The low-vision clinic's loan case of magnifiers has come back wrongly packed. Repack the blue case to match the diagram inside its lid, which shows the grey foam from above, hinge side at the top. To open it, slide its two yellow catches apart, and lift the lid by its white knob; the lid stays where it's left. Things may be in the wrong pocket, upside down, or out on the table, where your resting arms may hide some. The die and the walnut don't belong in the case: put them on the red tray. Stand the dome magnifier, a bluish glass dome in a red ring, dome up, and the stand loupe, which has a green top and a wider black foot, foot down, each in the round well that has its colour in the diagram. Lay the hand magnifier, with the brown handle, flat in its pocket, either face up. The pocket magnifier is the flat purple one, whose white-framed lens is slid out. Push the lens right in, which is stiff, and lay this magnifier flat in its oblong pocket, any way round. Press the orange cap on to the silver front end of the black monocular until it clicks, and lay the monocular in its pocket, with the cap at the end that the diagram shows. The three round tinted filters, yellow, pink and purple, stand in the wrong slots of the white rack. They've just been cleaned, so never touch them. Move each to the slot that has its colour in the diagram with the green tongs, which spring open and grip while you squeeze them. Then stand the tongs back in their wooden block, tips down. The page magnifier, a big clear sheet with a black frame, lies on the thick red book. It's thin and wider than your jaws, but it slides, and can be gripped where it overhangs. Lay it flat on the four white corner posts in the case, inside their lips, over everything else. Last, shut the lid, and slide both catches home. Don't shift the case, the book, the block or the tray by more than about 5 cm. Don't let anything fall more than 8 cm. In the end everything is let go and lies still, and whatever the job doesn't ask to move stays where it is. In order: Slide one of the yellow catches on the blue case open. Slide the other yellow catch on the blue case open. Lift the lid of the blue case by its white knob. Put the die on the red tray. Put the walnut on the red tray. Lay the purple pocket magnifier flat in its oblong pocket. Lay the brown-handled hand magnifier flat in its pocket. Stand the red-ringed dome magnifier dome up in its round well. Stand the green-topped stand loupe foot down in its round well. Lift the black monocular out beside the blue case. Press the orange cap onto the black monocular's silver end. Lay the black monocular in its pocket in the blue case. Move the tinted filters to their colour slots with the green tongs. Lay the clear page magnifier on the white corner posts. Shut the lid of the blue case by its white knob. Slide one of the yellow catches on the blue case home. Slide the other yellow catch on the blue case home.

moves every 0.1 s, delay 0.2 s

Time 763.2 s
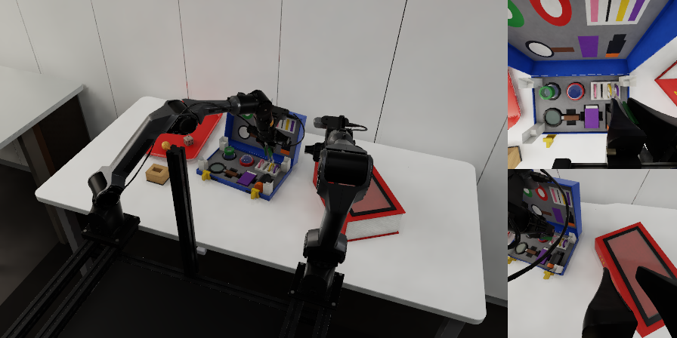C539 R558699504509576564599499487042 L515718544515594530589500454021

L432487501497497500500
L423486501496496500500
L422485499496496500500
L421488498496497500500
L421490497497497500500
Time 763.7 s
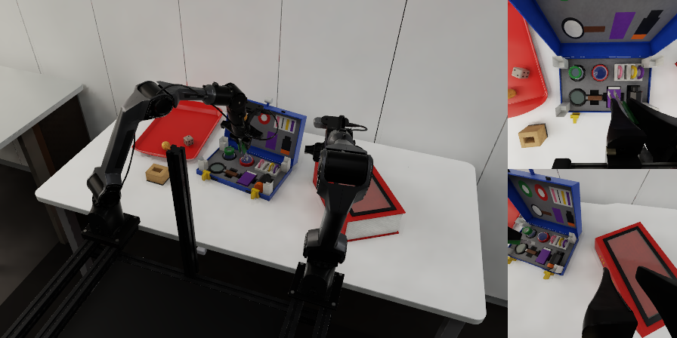C539 R558699504509576564599499487042 L487712543511596525590502456021

L420494497497497500500
L420497497496497500500
L420501496496497501500
L420503496496497501500
L421505495496497501500
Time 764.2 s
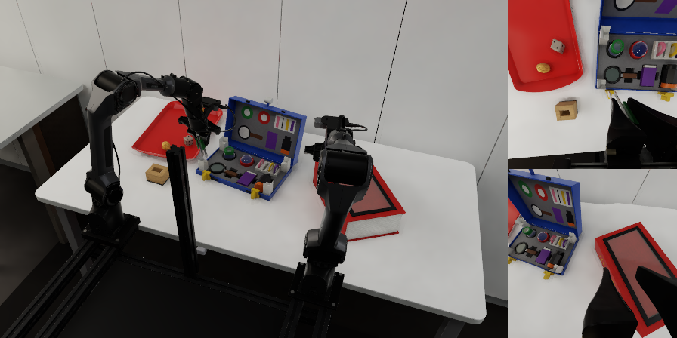C539 R558699504509576564599499487042 L453709541508598521592501460021

L421506495496497500500
L434509496497498500500
L446512496498498500500
L469516498499499500488
L484519498500499499488
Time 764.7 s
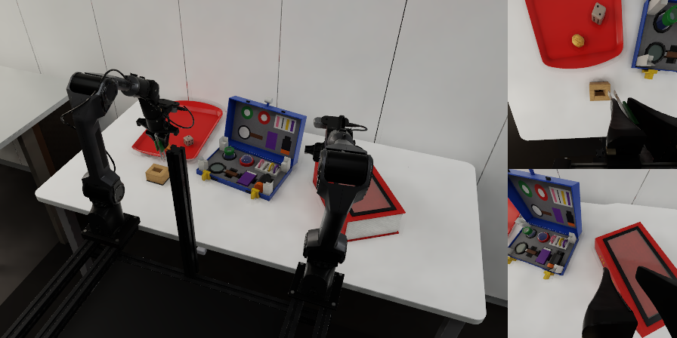C539 R558699504509576564599499487042 L422712539505599515593501464021

L495514499500499498494
L498510498499499498495
L499505498499499499495
L500504498499499499504
L500504498
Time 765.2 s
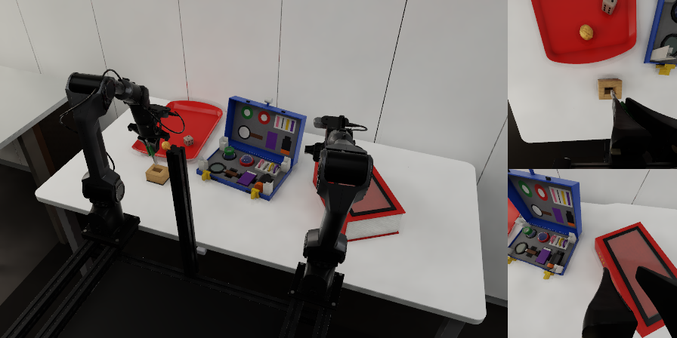C539 R558699504509576564599499487042 L419716539505599516593501463015

L499504498
L499503498
L500502499
hold
hold
